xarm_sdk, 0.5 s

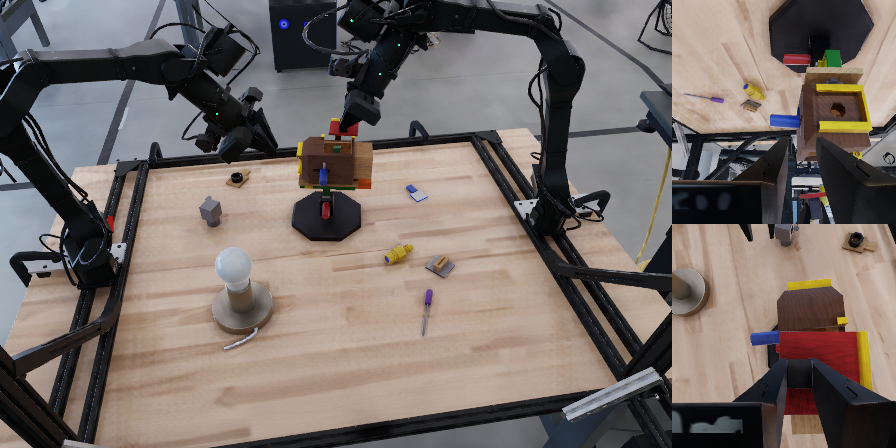R 105 -38 257, 3 51 -86, 97 -23 -10, 14. L 102 103 220, -11 -68 -73, 99 -16 0, 17. Camera -659 95 726, 72 -11 -69, -15 -99 0
right.set_servo_cartesian([104.6, -37.6, 256.7, -173.3, -30.1, 73.4])
right.set_gripper_position(147)
left.set_servo_cartesian([101.6, 102.7, 219.6, 179.9, 43.3, 80.5])
left.set_gripper_position(182)

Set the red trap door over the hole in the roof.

right.set_servo_cartesian([105.2, -31.2, 249.8, -172.7, -30.5, 74.9])
right.set_gripper_position(0)
left.set_servo_cartesian([101.7, 102.5, 219.7, 180.0, 43.3, 80.5])
left.set_gripper_position(176)
